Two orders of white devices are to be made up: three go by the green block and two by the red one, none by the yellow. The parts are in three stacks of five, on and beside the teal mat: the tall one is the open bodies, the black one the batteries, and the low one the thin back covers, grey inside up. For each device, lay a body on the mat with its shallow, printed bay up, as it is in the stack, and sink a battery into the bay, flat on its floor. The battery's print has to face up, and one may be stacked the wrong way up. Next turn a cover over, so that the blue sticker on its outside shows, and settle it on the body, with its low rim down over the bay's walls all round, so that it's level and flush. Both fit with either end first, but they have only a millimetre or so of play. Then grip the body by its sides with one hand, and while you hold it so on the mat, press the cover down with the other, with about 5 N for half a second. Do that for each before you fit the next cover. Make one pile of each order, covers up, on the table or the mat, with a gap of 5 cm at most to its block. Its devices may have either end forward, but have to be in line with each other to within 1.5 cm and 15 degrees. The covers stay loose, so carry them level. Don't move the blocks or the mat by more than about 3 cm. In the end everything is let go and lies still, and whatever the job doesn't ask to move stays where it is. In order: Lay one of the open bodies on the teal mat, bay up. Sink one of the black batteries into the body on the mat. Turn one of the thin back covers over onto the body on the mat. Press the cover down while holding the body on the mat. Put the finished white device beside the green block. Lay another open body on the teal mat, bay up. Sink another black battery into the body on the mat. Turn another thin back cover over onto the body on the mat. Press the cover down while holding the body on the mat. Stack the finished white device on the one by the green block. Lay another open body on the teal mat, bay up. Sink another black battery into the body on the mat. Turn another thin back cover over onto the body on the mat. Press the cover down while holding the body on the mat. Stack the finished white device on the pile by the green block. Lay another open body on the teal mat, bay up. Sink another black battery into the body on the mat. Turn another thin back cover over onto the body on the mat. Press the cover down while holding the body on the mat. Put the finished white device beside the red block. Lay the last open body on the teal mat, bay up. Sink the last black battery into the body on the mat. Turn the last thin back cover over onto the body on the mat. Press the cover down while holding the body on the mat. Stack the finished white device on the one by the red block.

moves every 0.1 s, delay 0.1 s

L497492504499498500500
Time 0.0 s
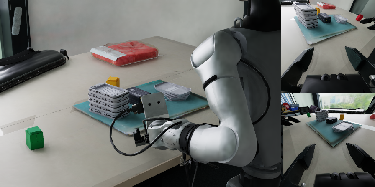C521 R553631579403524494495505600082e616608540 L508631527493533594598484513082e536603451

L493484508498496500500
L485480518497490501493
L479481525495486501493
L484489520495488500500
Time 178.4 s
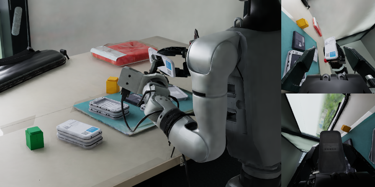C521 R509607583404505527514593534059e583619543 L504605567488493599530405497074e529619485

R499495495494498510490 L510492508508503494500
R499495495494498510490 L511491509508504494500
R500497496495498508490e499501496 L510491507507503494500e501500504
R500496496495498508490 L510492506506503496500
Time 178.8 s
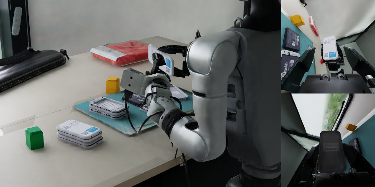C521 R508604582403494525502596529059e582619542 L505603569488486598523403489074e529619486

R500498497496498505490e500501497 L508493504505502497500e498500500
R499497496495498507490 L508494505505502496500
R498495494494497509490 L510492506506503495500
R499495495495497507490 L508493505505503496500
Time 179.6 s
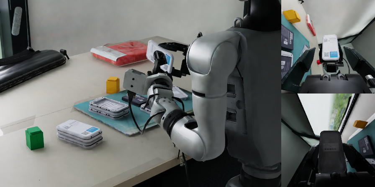C521 R507601580404482522486597521059e581620540 L506602570488481597518403484074e529619487

R500500497 L506495502502502499500
R501500498 L505495502
R501499498 L504496501
R501499498 L502497500
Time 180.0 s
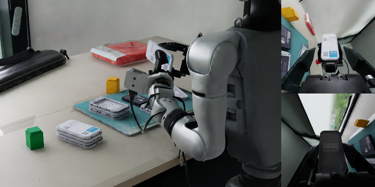C521 R507601580404481522485597519059e581620539 L507602571489480597517403482074e530619487

hold
hold
hold
hold
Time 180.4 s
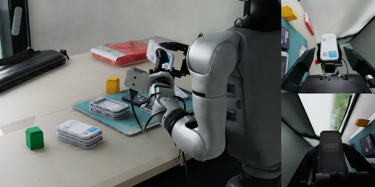C521 R507601580405480522484597518059e581620539 L508601571489480597517403481074e530619487

Re500500501 Le497500498
L506500506500501500500
Re499500500 L506500506e496500501
L509501510499502500500
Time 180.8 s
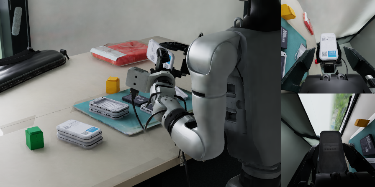C521 R508601580405480523484597518059e581620539 L509600572490478597516403480074e529619487

Re499500500 L506503507e496500502
Re499500500 L502503504e495500500
L505503506
Re499500500 L504503505e497500501
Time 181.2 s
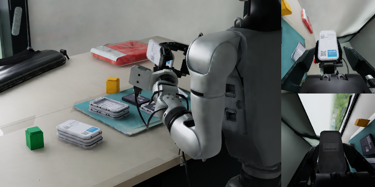C521 R507601580405480523484597518059e581620539 L511600574492479597516403480074e528619488

L508503509
L506503507
L504502505
L501503502
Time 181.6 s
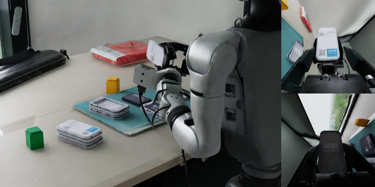C521 R508601580405481522485597518059e581620539 L513600576492478597515403480074e528619489

L500503502
L500503501498500501476
L500502501498500501476
L500501501499500501486
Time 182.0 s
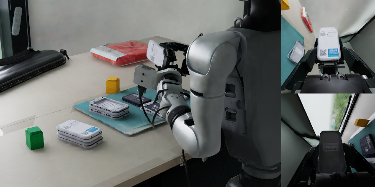C521 R508601580405481523485597518059e581620539 L513601576492479598515403481064e528619489

L501499500500500501491
L500499500500500501491
L501500500500500501491
R499501500500500500514
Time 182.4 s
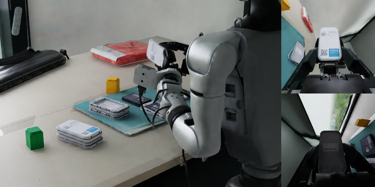C521 R508601580405480522484597519059e581620539 L513601576492480598516403482059e528619489

R499502500500500500514
R500501500500500500510
hold
hold
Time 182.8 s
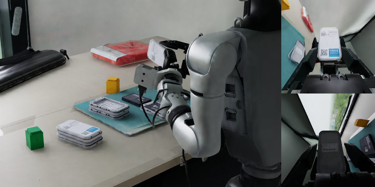C521 R507601580405481523485597518072e581620539 L514601576492480598517403482059e528619489

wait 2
R504499503
R507499506
R515500512501499500500 L499502499497500502490
R523501519 L499504498495499504490
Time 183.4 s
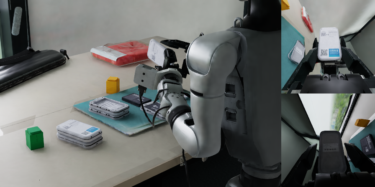C521 R509601581405480522484597518072e581619540 L514601576492480598517403482059e528619489

R520504516506495496460e511496520 L499508497491499508490
R514506510511491493460e509493524 L499511496488498511490
R509510505515489490460 L500513496485498514490
R507513503516489488462 L499514495484497515490
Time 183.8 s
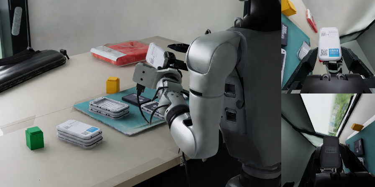C521 R514602585402483513487595527033e586618547 L513603575492490599526404493059e527619488

R504513502516489488474 L499514494484497515490
R502512500516488488493 L499514494484497515490
R502513499515488488500 L499515494483497515490
R502513500516489488500 L498515494483497516490
